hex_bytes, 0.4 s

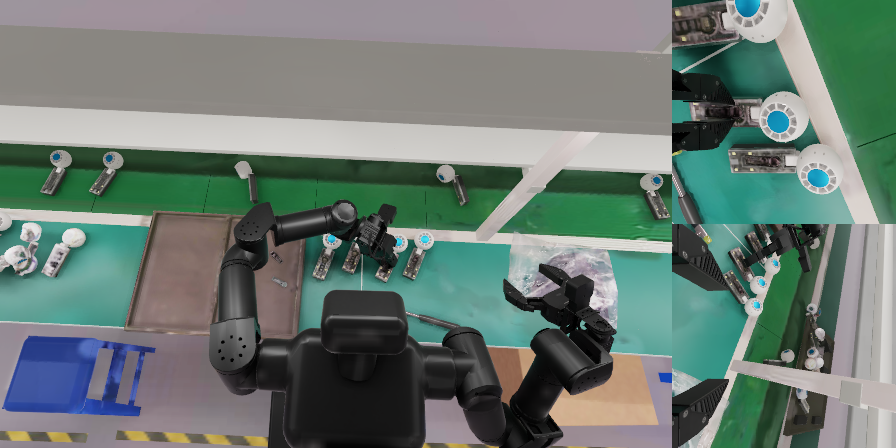R 498 1006 284, -31 59 74, 93 2 38, 108. L 179 1237 377, 23 96 -12, 86 -26 -45, 19. Camera 1276, 1 92 39, 100 -1 0

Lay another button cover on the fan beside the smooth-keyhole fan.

8008008008008008000007FC81B7A47FC7F97FFB32
